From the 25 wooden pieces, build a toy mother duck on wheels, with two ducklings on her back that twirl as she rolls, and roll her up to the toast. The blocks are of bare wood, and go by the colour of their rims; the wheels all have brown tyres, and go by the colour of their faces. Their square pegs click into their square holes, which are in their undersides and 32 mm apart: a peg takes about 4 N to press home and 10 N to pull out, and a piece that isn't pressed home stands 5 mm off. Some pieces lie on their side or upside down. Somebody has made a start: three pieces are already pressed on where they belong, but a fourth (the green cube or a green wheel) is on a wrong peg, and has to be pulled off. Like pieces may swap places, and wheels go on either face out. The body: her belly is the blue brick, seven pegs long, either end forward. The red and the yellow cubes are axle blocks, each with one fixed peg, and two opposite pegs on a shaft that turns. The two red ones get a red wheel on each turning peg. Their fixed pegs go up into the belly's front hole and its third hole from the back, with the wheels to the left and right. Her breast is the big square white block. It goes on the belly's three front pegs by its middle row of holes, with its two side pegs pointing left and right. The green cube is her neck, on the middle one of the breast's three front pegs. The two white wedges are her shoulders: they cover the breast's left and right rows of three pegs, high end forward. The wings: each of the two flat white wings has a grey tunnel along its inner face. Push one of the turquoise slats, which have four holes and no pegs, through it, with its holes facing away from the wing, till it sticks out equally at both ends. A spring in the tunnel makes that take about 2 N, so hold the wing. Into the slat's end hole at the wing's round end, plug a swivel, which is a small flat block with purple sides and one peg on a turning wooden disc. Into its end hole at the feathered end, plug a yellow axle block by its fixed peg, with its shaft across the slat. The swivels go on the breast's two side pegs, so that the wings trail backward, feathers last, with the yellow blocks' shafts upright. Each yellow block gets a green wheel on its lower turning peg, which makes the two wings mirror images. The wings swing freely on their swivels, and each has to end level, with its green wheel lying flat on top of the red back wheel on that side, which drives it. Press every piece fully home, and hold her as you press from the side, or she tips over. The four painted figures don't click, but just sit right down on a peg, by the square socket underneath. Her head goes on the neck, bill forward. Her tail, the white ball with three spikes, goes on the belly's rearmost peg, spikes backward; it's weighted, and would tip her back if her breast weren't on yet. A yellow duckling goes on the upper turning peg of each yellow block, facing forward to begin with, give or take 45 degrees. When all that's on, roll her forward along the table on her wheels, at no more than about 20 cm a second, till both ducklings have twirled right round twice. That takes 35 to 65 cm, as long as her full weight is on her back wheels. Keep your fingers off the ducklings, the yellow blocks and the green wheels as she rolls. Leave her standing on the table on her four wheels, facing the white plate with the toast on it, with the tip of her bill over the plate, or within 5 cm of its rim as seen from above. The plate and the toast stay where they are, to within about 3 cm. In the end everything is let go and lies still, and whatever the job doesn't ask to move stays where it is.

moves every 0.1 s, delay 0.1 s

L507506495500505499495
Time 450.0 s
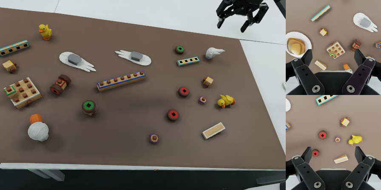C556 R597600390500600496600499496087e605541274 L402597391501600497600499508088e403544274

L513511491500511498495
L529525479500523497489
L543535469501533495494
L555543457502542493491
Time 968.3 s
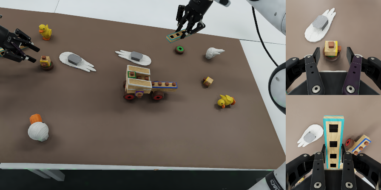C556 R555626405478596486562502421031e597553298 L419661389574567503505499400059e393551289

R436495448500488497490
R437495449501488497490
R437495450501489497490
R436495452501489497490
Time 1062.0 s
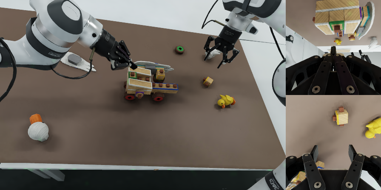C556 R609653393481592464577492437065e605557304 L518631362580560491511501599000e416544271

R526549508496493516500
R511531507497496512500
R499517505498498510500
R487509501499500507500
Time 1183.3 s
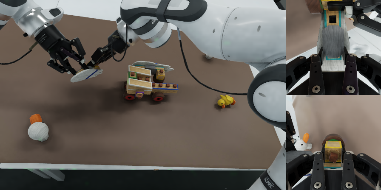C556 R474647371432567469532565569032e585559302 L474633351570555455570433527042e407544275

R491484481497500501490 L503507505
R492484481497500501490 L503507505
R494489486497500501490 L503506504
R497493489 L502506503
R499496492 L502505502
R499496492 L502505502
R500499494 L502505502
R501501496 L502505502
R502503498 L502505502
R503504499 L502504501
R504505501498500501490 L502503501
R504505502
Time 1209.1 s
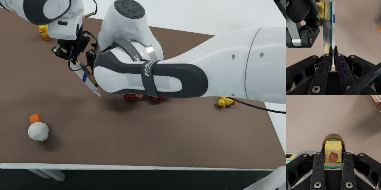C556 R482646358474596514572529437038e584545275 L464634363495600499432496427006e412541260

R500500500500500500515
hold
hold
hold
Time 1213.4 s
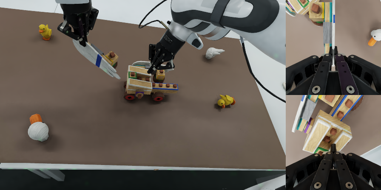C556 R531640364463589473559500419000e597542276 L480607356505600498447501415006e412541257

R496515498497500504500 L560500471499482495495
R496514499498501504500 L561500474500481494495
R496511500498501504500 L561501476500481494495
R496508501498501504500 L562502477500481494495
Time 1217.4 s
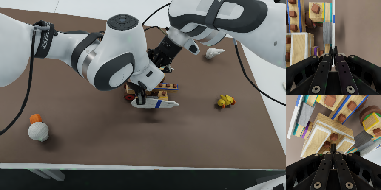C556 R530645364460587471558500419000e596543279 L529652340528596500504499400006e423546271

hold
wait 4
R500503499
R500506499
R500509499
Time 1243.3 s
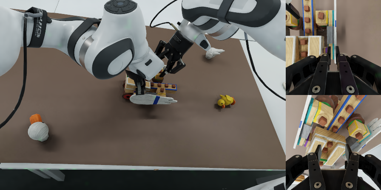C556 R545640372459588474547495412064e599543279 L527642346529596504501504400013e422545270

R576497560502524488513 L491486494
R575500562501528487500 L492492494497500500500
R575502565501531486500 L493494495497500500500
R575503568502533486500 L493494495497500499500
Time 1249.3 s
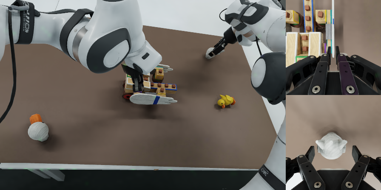C556 R624668436478596514443499418077e608569316 L525638344529596502501501400013e420543266

R499513503
R500512503
R500511502
R500508502
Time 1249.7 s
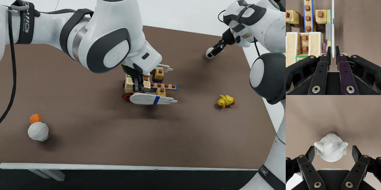C556 R624670436478596514443499418077e608570317 L525638344529596502501501400013e420543266

R500507502
R500506502
R501506502
R501506502
R501506502
R501505501500499499460
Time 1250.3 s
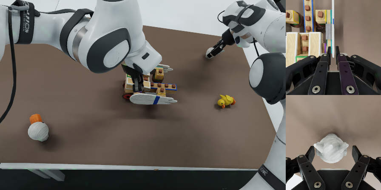C556 R624671437478596515443499418077e608570317 L525638344529596502501501400013e420543266

R500503501500499499460
R500501501500500499460
R500500501500500500460
R499500501500500500460
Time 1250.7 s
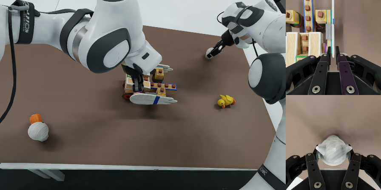C556 R624672437478597515443500418057e607571317 L525638344529596502501501400013e420543266

R499500501500500500460
R499500501500500500460
hold
hold
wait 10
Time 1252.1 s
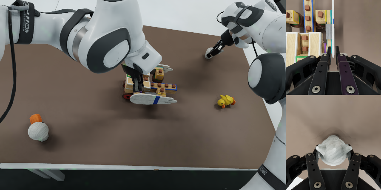C556 R624672437478596515443500418057e607571317 L525638344529596502501501400013e420543266

R501496499
R501492499
R497484494500499500490
R493477488499498500490
R485473477499495500490
R477469466499493500490
R478471461499493500490
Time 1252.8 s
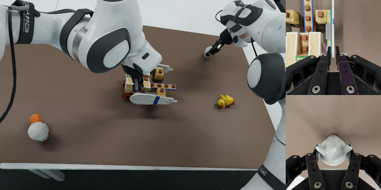C556 R620669437478596515446500416057e606569316 L525638344529596502501501400013e420543266

R476473452499492500490
R476475447499491499490
R477477446499490498490
R476478445499490498490
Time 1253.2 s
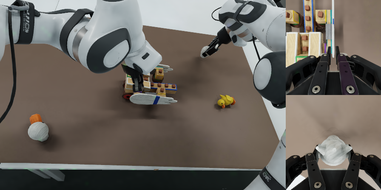C556 R611664429475596513452499412057e603562309 L525638344529596502501501400013e420543266

R475478445499490497490
R477479447500490497490
R476479447500490497490
R475479446501490498490
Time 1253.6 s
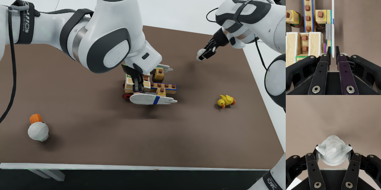C556 R602661418474596510460498408057e602555301 L525638344529596502501501400013e420543266

R477480447501490498490
R476479447501489498490
R476479446501489497490
R477480448501490497490
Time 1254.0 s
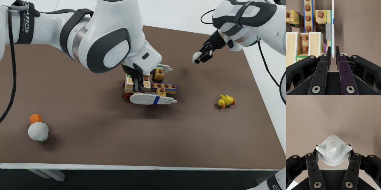C556 R593657408473596507469498405057e601549293 L525638344529596502501501400013e420543266

R476480447501490497490
R476480447501489497490
R478481449501490497490
R478481448502490497490
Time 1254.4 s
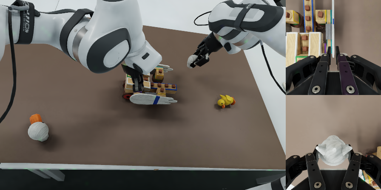C556 R583654398472596504478498403057e602545284 L525638344529596502501501400013e420543266

R478481448502490497490
R479481449502490497490
R479481449502490497490
R479481448502490497490
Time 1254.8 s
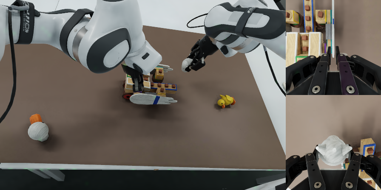C556 R574650388471596502487498401057e603541276 L525638344529596502501501400013e420543266

R481482450502491497490
R481483449501491497490
R483483451501492497490
R486485454501492497490
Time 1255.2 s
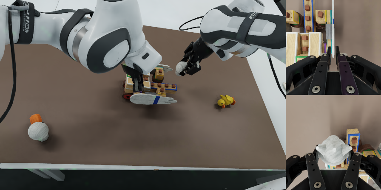C556 R565647378471596500496499400057e605539269 L525638344529596502501501400013e420543266

R495488462501495496490
R499489466500496496490
R501491468500497496490
R504492473500497496490
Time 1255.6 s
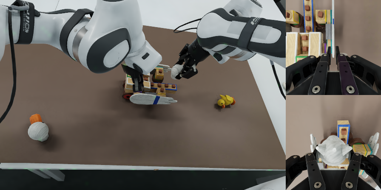C556 R560645372470595499501500400057e606539264 L525638344529596502501501400013e420543266

R506496476500498496490
R509500479500499496490
R510504481500499496490
R510505483501500496490
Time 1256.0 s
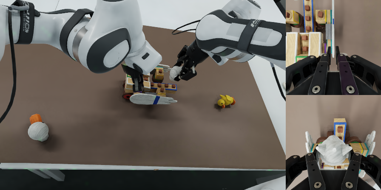C556 R559646370470595498503499400057e606538263 L525638344529596502501501400013e420543266

R510506485501500496490
R509505487502500496490
R508505488502499496490
R508506489502499496490
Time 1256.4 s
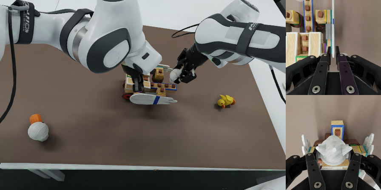C556 R560648369471596498502498400057e606538263 L525638344529596502501501400013e420543266

R507504489502499497490
R507502490502499497490
R507500491502499497490
R507499491502499497490
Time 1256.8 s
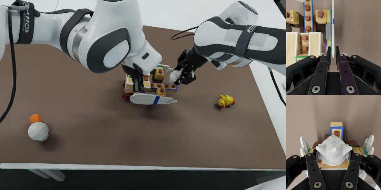C556 R560649369471596498502498400057e606538263 L525638344529596502501501400013e420543266

R507499491502499497490
R507499491502499497490
R507499491502499497490
R506497492
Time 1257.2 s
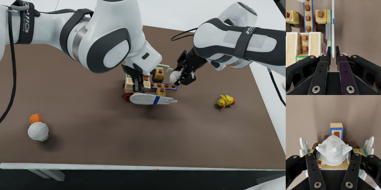C556 R561650368473596498503499400057e606538262 L525638344529596502501501400013e420543266

R504495493
R503495496
R502497498
R502499500
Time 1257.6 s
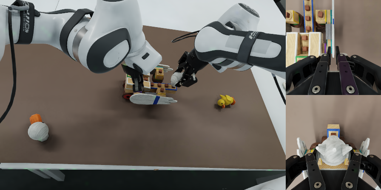C556 R562648366473596500503501400057e607538260 L525638344529596502501501400013e420543266

R501501502
R501502502
R500502502
R499502502
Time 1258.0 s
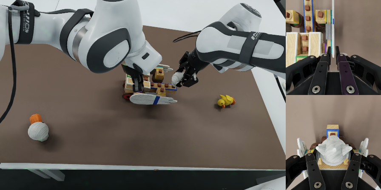C556 R562648366474596500503501400057e607538259 L525638344529596502501501400013e420543266

R499502502
R499502502
R500502502
R500502502
R500502502
R500502502
R500502502
R499501502
R499500502
R499499503
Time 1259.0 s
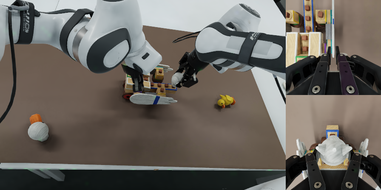C556 R562649366474597499503500400057e607538260 L525638344529596502501501400013e420543266

R499499503
R499499502
hold
hold
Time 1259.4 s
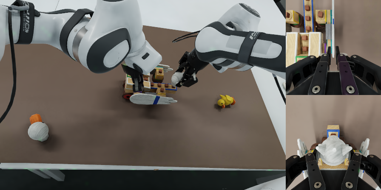C556 R562649366474597500503500400057e607538260 L525638344529596502501501400013e420543266

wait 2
R500501500
R499502500
R499503501
R499504501
R499503501
R499502501
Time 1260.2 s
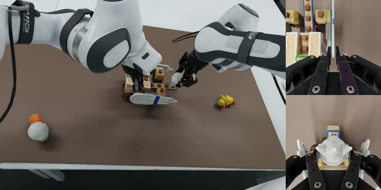C556 R562650366474597499502500400057e607538261 L525638344529596502501501400013e420543266

R499501501
hold
hold
hold
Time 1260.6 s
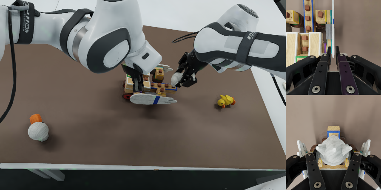C556 R562650367474597499502500400057e607538261 L525638344529596502501501400013e420543266

hold
R498501500
hold
hold
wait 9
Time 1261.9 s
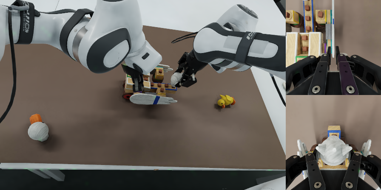C556 R562650367474597500503500400057e606538261 L525638344529596502501501400013e420543266

hold
R500503499
R500506499
R500506499
R501506498
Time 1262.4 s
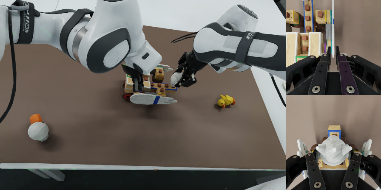C556 R561651367474596500503500400057e606538261 L525638344529596502501501400013e420543266

R501504498
R501504498
R501504498
R501504498
R501504498
R501504498
R501504498
R501503498
R501503498
R500503497499504500490
R500503496499509500490
R501503496499507500490
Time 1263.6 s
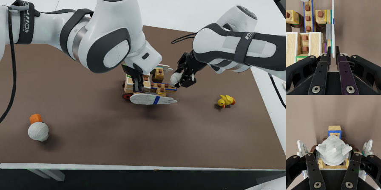C556 R561651367473596500501500400057e606538262 L525638344529596502501501400013e420543266

R502502495499504500490
R503501496499496500490
R504500497499490500490
R503500498499488500490
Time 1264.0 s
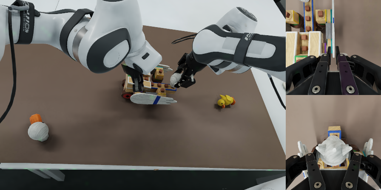C556 R561652367473596500502501400057e606538262 L525638344529596502501501400013e420543266

R503500499498490499490
R501500500497498499490
R500500500497506499490
R499500499497511499490
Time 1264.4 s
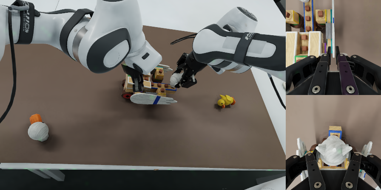C556 R561652367473596500508502400057e606538262 L525638344529596502501501400013e420543266

R498500498497515499490
R499500497498510499490
R499501495499504499490
R502501494499496499490
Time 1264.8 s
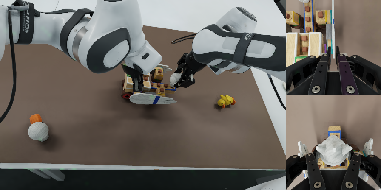C556 R561652367473596501499500400057e606538262 L525638344529596502501501400013e420543266

R504501494499490499490
R504501495499491499490
R504500496498494499490
R504500496497500499490
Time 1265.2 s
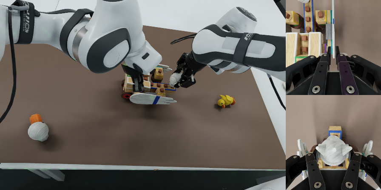C556 R561652367473596501506502400057e606538262 L525638344529596502501501400013e420543266

R503500497497503499490
R503500497497503499490
R503500497497503499490
R503500497497503499490
